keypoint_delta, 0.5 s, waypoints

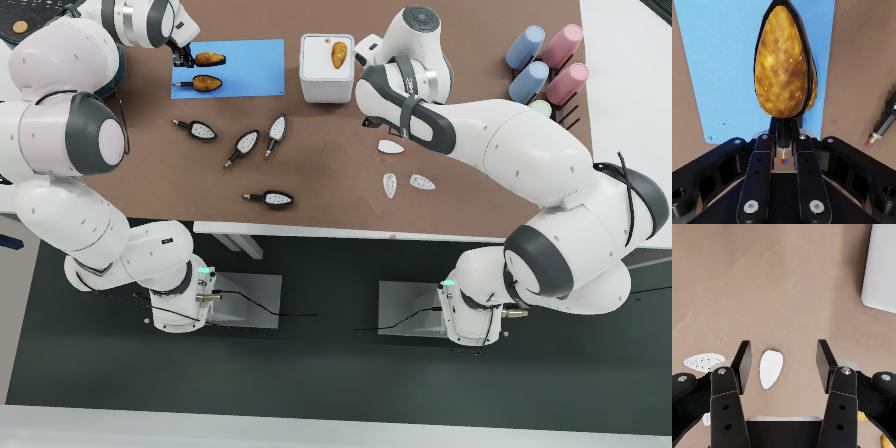R 80 985 534, -22 98 -1, -4 1 100, 54. L -399 1050 726, -1 100 2, 4 2 -100, 15. Camera 1145, 0 97 24, 100 0 0

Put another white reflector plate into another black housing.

R500500500500500495500500504 L473574537487499510488500480
